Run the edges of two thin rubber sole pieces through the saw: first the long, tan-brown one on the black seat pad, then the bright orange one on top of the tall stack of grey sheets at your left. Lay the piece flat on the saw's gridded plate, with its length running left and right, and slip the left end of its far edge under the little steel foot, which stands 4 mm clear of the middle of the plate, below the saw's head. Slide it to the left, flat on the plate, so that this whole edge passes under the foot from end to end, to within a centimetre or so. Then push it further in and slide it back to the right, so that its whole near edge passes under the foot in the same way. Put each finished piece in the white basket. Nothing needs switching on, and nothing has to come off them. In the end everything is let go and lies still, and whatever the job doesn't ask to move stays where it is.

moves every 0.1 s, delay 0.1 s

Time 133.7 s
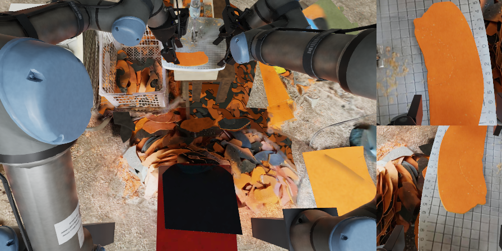C569 R527682385445583492486500599087 L495685387532595496486500401068

R506496499 L502502500501500510500
R506496499 L502502499501500509500
R505496499 L502502500501500508500
R505495499 L502502500501500507500
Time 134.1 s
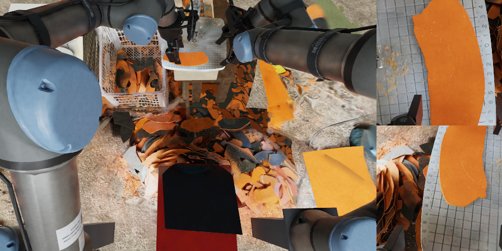C569 R530681385445583492486500599087 L496685387520598497487500401068

R504496499 L502502500500501507500
R504496499 L502502499500500506500
R503496498 L501502499500500505500
R503496499 L501503499501500504500
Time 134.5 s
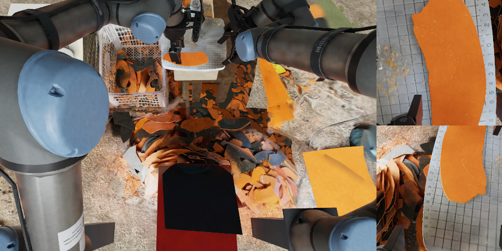C569 R531680385445583492486500599087 L496685388512599498487500401068

R502496499 L501502500500501504500
R502497499 L500502500500500503500
R501496500 L499502500500500503500
R502496499 L499502499
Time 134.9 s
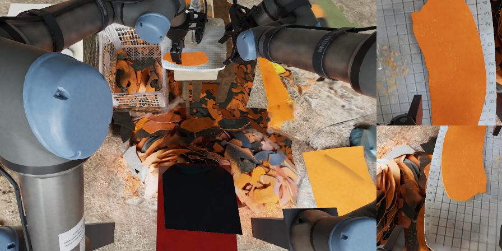C569 R532680385445583492486500599087 L496685388508600499487500401068

R502496499 L499502500500501503500
R501495500 L499501500500500503500
R502496500 L499501500500500504500
R502496500 L499502499500500503500
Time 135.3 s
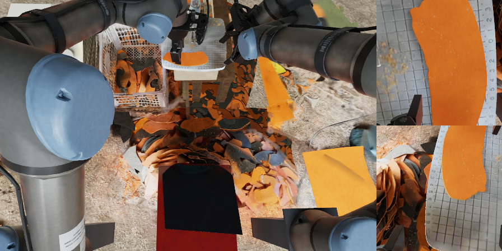C569 R532679385445583492486500599087 L495685388505600499487500401068

R502495500 L500502500500500503500
R501495500 L500502500
R501495500 L500502500500500503500
R501497500
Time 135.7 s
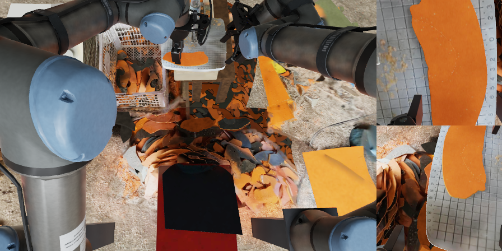C569 R533678385445583492486500599087 L495685388501600500487500401068

R500497500
R500498500
R499498500
hold
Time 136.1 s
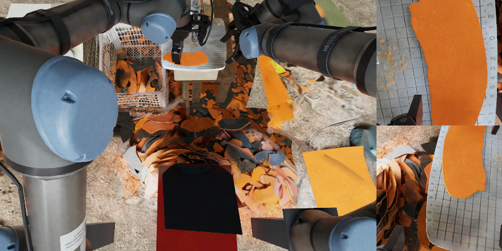C569 R533678385445583492486500599087 L495685388500600500487500401068

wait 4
L499503500
L499506500
L499508500
L499508500
L499507500
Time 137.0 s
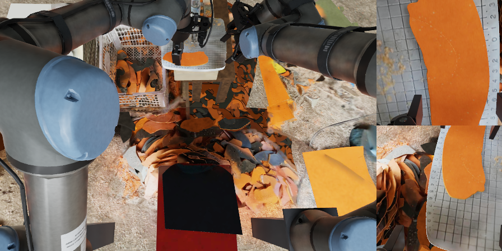C569 R533677385445583492486500599087 L495687388500600500487500401068

L499506500
L499505499
L499503500
L499502500
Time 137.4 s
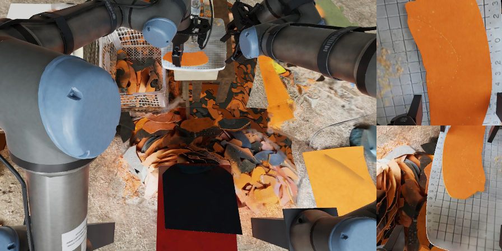C569 R533677385445583492486500599087 L495689388500600500487500401068

L500501500500501500482
L500500500500501500482
L500500500500500500483
L499500500500500500493
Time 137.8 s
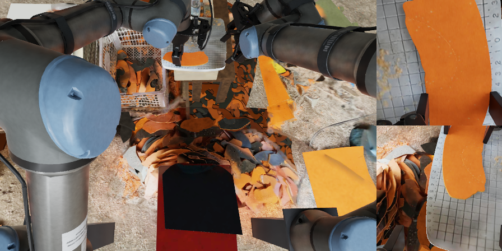C569 R533677385445583492486500599087 L495689388500600500486500401057

L500500500500500500493
L500500500500500500493
hold
hold
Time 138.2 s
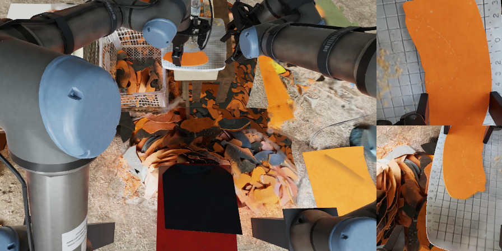C569 R533677385445583492486500599087 L495689388500600500486500401057

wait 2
L500498500
L500495500
L500490500
L500485501
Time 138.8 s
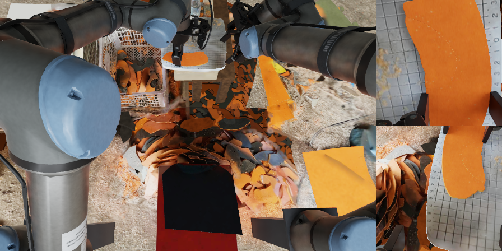C569 R533677385445583492486500599087 L495689387500600499486499401057

L500488501
L500493501
L500497501
L500498501
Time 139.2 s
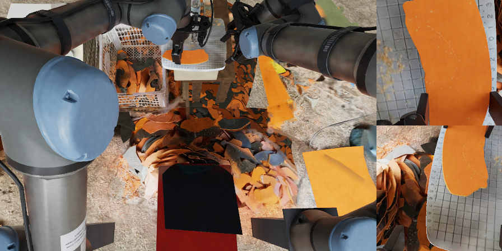C569 R533677385445583492486500599087 L495686387500600499486499401057

hold
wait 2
L480498503500498500490
L431496505500491500490
L374495500500483500490
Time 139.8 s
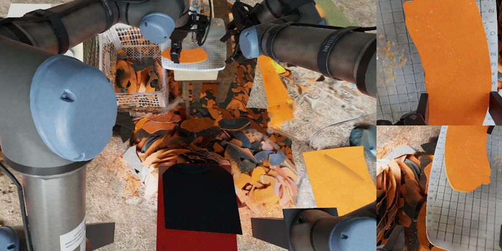C569 R533677385445583492486500599087 L490685388500600500488500401057

L344496487500478500490
L398497487500486500490
L416499480500488500490
L442500482500492500490
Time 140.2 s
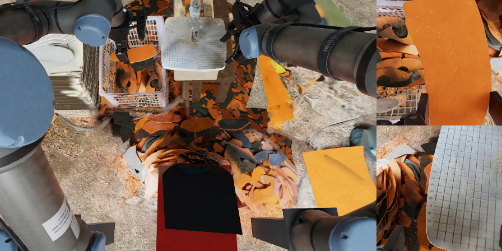C569 R533677385445583492486500599087 L446684386500600500509500400057

L452501484500493500490
L489501496
L501501499
L501501499
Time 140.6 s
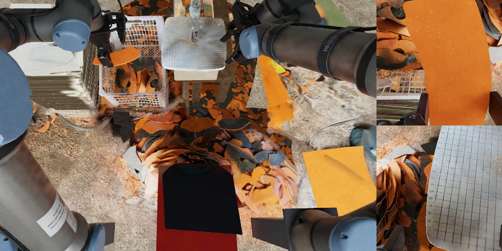C569 R533677385445583492486500599087 L432683382500600500516500401057

L501502499
L501501499
L500501499
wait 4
L500502502500499500490
L500507510500496500490
L500515522500492501490
L500524534500488502490
L501534542500484503490
L502544548500480503490
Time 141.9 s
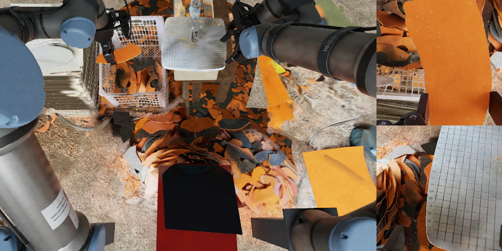C569 R533677385445583492486500599087 L433690390498600499527500404057

L503554551501478503490
L504563553501476503490
L505572552501474504490
L506580549502472504490
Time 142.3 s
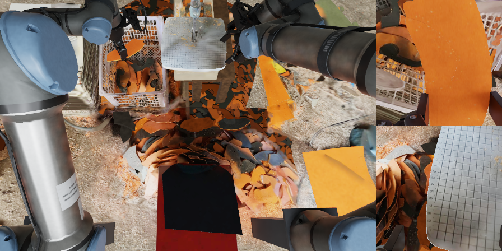C569 R533677385445583492486500599087 L434710409495600499553502415057

L507587543502472504490
L507591537503472504490
L508593530503472504490
L508593521503473504490
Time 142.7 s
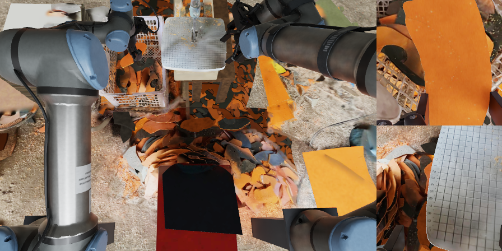C569 R533677385445583492486500599087 L436742424490599499579508440057

L508590513503474503490
L506585507503476503490
L506578501503479503490
L505568498503482503490
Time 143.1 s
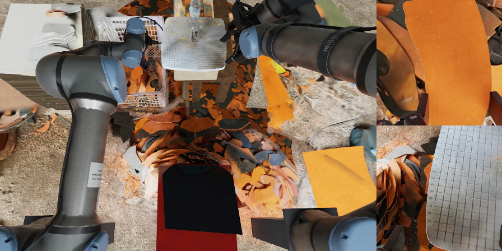C569 R533677385445583492486500599087 L439774429486599499594513469057

L504555496503485502490
L503540496503489502490
L502524497502493501490
L501510498
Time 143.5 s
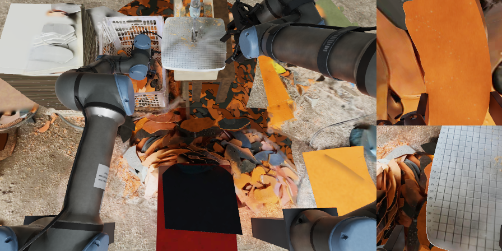C569 R533677385445583492486500599087 L440793427483599499598517486057

L500503500
hold
hold
hold
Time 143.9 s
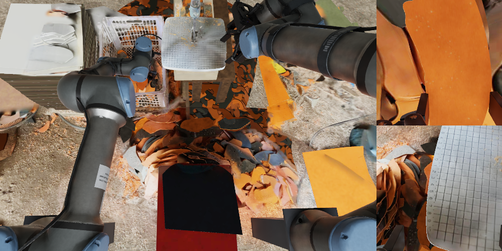C569 R533677385445583492486500599087 L440795427483598500598517488057

hold
L500500500500500500516
L500500500500500500516
L500500500500500500516
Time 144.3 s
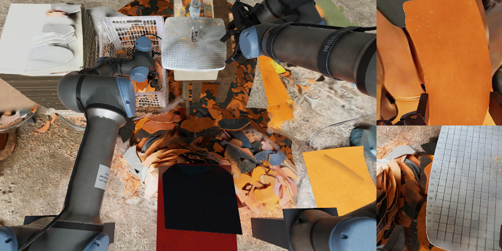C569 R533677385445583492486500599087 L440795427483598500598517488062

hold
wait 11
L500492502
L499471508499500499500
L498440514499500497500
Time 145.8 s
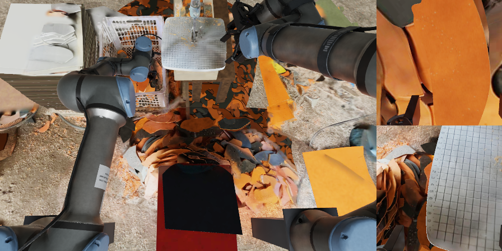C569 R533677385445583492486500599087 L440795427483598500598517488073

L496409518500500495500
L495388515501500494500
L493374509501500494500
L493369499501500494500
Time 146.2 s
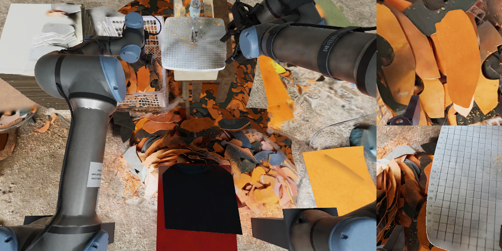C569 R533677385445583492486500599087 L439761432489599499599511488073

L493371489500500493500
L494382481501500494500
L495399477501500494500
L496423477501500496500
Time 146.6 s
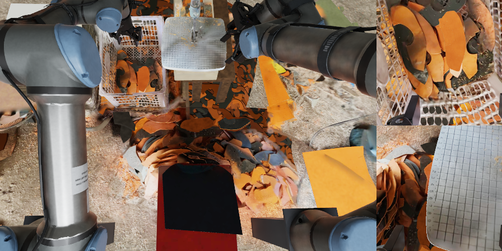C569 R533677385445583492486500599087 L436717428497600499599503488073

L498451484
L499479493
L500494499
hold
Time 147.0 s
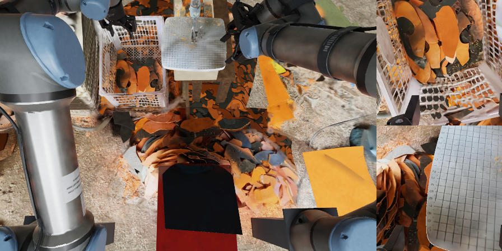C569 R533677385445583492486500599087 L435701423500600500599500488073

hold
hold
hold
hold
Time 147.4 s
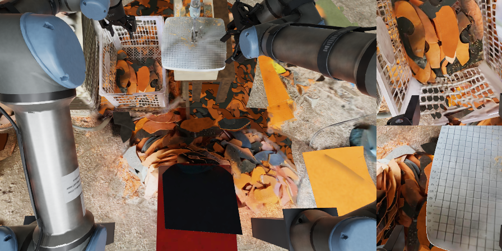C569 R533677385445583492486500599087 L435700423500600500599500488073

hold
hold
hold
hold
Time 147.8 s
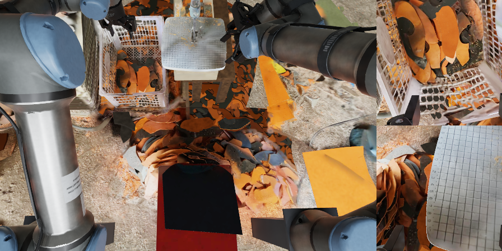C569 R533677385445583492486500599087 L435700423500600500599500488073

hold
hold
hold
hold
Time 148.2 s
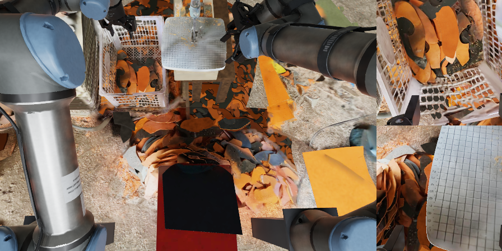C569 R533677385445583492486500599087 L435700423500600500599500488073

done
